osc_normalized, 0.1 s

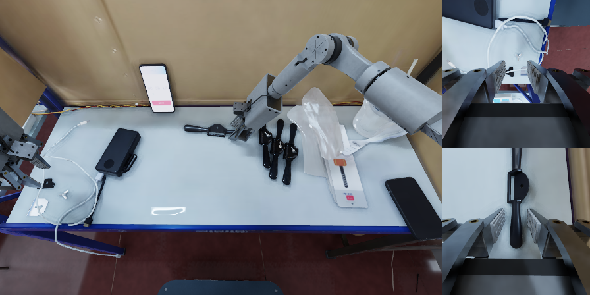R 605 -49 21, 12 41 -91, 99 -10 8, 37. L 416 386 124, 0 14 -99, -100 0 0, 36. Camera 232 -21 545, 51 2 -86, 1 -100 -2

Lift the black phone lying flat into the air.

[-0.002, -0.001, 0.029, 0.000, 0.000, 0.000, 0.05, 0.000, 0.000, 0.000, 0.000, 0.000, 0.000, 0.05]
